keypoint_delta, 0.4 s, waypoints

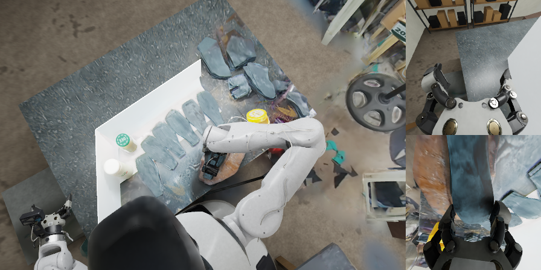R 53 1197 219, -1 100 -2, -93 0 36, 83. L -584 1051 3, -30 28 91, 95 1 31, 121. Camera 1259, 0 97 24, 100 0 0

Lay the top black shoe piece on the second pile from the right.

R448490603501500552499499460
